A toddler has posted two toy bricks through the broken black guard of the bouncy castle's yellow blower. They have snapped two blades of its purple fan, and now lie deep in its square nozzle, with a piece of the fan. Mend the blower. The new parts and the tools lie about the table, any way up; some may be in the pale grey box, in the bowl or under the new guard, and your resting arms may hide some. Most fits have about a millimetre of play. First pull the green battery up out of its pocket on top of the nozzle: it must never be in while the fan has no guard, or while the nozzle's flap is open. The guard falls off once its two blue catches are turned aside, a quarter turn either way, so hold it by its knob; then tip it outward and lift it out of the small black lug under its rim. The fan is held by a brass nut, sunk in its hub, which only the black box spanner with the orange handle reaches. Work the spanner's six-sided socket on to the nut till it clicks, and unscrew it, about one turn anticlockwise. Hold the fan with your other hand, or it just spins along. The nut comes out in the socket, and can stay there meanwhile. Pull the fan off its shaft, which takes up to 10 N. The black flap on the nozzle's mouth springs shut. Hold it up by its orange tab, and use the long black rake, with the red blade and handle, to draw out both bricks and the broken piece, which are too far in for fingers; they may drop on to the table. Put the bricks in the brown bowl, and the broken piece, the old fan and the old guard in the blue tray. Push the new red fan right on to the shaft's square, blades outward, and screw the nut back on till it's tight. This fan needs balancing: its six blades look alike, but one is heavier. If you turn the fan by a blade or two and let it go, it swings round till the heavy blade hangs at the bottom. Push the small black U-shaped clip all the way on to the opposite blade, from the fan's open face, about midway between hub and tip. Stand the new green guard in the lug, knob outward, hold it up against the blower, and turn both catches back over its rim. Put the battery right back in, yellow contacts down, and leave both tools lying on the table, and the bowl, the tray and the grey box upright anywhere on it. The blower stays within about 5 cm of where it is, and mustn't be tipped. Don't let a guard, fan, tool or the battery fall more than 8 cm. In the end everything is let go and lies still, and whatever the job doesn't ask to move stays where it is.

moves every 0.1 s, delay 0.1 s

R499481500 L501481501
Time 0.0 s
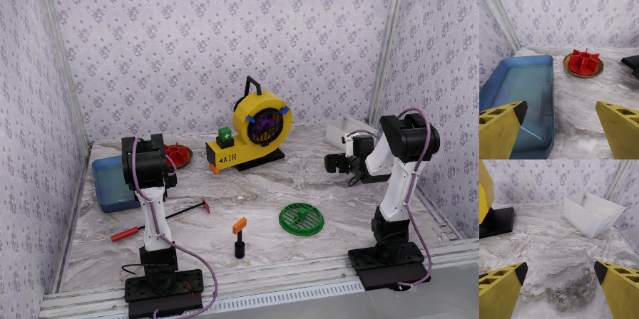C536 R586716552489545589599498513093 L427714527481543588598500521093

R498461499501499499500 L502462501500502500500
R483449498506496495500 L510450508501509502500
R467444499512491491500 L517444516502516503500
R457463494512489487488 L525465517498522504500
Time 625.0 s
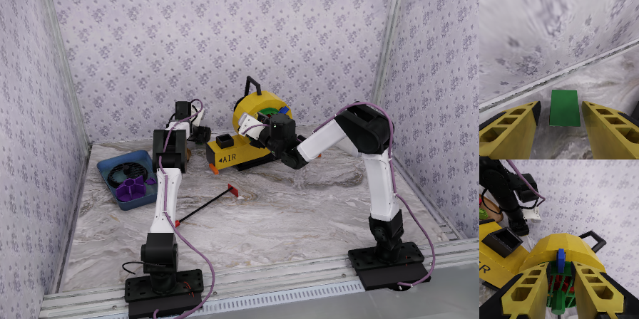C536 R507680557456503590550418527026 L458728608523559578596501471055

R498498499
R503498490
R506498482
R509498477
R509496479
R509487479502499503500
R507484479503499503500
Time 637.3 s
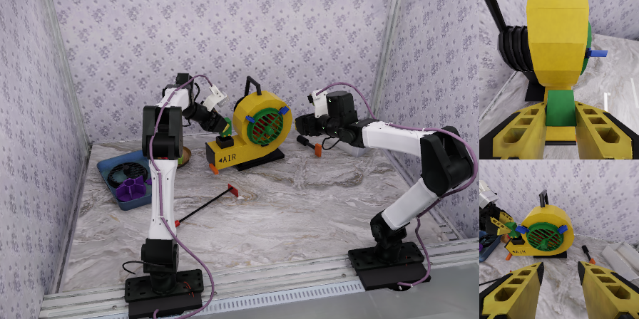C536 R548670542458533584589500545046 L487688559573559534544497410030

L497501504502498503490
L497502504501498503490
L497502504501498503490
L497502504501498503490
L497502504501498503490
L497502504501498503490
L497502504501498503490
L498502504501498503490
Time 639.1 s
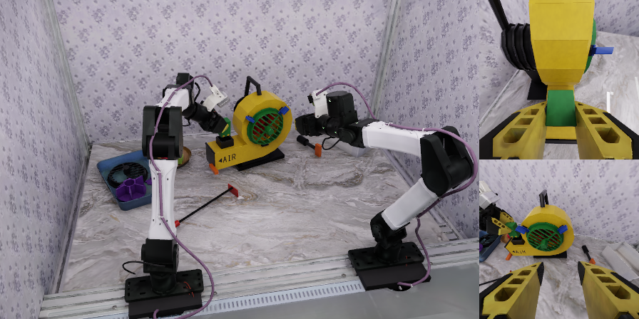C536 R548670542458533584589500545046 L486688560571561536546500411030

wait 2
L500502500
L500505501
L500507501
L500507500
L500506499
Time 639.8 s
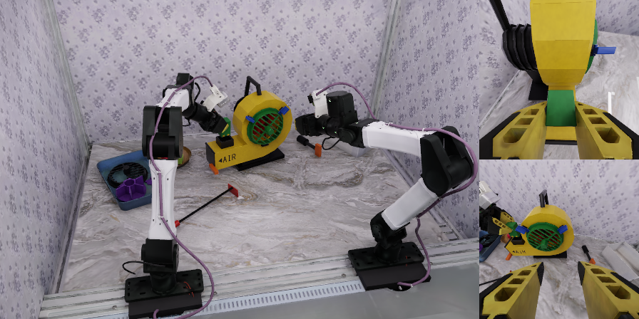C536 R548670542458533584589500545046 L486689561571560537546501411030

L500505499
L500504499
L500504499
L500504499
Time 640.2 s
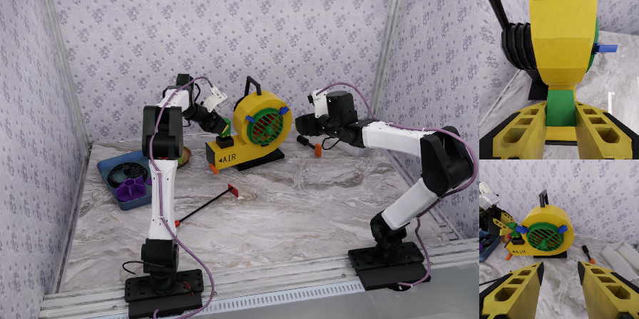C536 R548670542458533584589500545046 L486689561571560537546501411030

L500504499
L500504499
L500504499
L500504499
L500504499
L500504499
L500503500
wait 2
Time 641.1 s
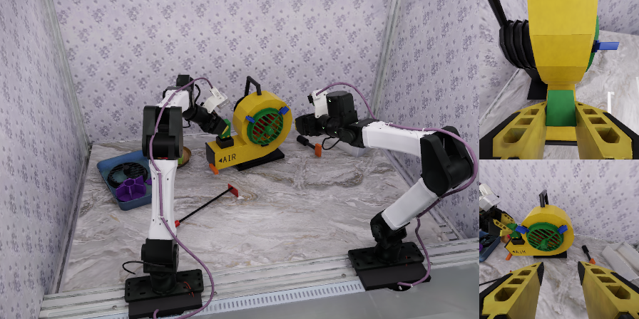C536 R548670542458533584589500545046 L486690561571561536546500411030

hold
hold
L500502500
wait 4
L500503499
L500503500
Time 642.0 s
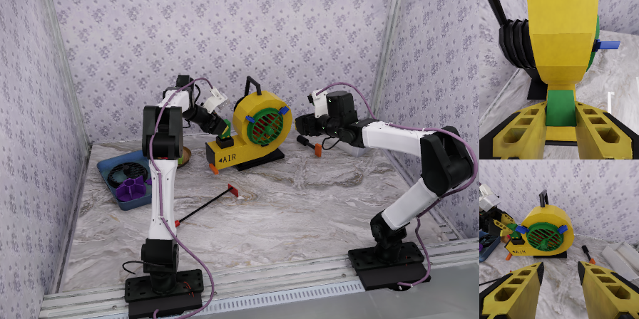C536 R548670542458533584589500545046 L486690561571561536546500411030

L500504500
L500504500
L500505500
L500504500
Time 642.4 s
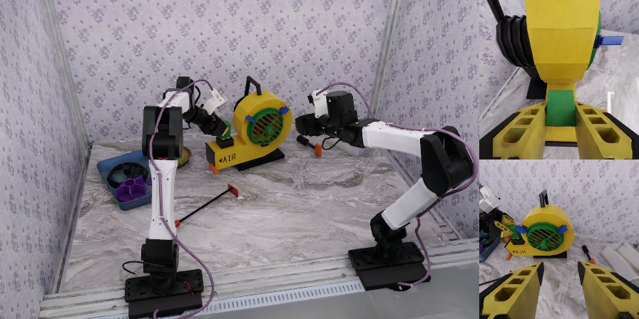C536 R548670542458533584589500545046 L486692560571561536546499411030

L500503501
L500504501
L500504500
L500503500
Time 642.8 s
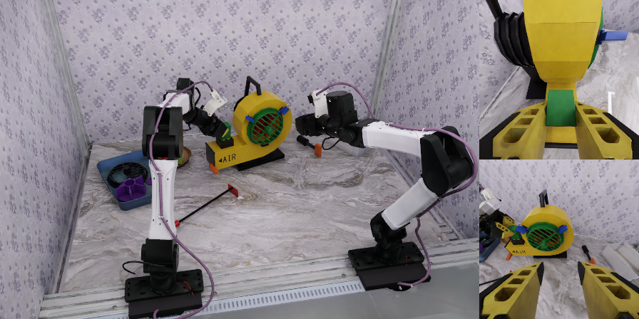C536 R548670542458533584589500545046 L486693561571560537546500411030

L499503500
L499502499
L499502499
L499502499
